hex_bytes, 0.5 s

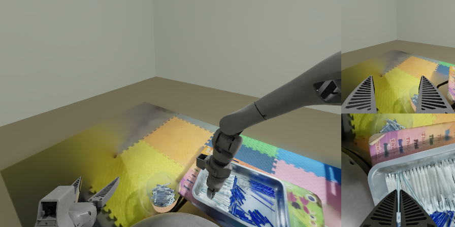R 192 650 363, 0 100 0, 70 0 72, 6. L -247 445 300, -3 35 93, 100 1 3, 119. Base. Camera 677, 0 50 87, 100 -1 0

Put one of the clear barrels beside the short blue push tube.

7E18036957F77FB7F5FB0800800800800800800027800800800
